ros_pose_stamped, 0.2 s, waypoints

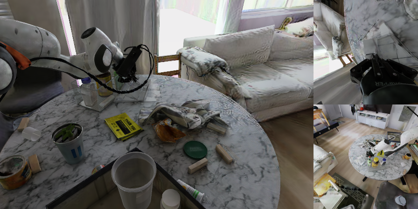R 915 109 83, 59 -12 -80, -80 2 -60, 9. Camera 235 -514 571, 67 47 -58, 58 -81 1
pose: {position: {x: 0.9155, y: 0.1094, z: 0.0827}, orientation: {x: -0.649, y: 0.691, z: -0.258, w: 0.185}}
gripper: {position: 0.0090}

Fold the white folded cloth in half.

pose: {position: {x: 0.8811, y: 0.0923, z: 0.0737}, orientation: {x: -0.654, y: 0.698, z: -0.244, w: 0.163}}
gripper: {position: 0.0003}
